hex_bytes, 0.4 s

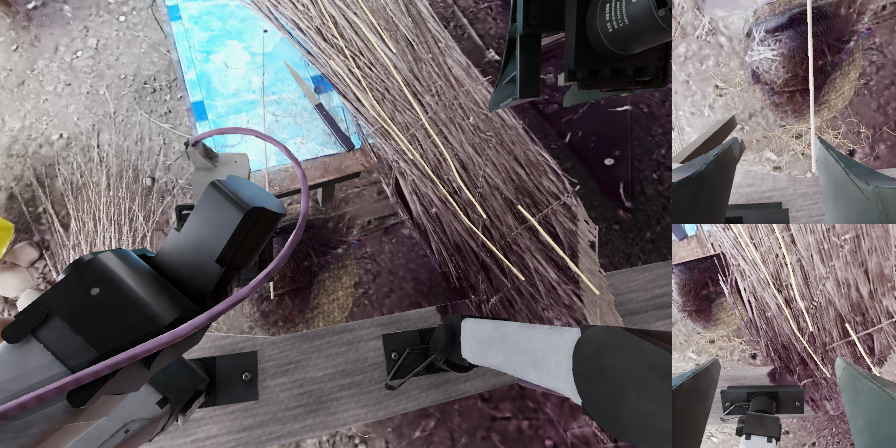R 235 267 240, -5 89 46, 99 -1 12, 87. L -110 452 103, -5 82 57, 100 3 5, 56. Camera 532, 6 95 31, 100 -6 0

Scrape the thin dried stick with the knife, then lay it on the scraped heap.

80080080080080080000072F8BB86B80683D81E5D5
